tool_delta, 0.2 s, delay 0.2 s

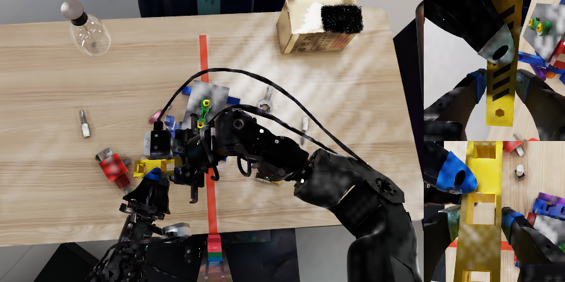R -77 593 79, -57 81 -15, -2 17 99, 34. L -97 594 68, 33 3 94, 26 96 -12, 28. Camera 750, 1 98 22, 100 -1 0

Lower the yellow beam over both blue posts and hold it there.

R500499501500500500466 L500501499500500501513
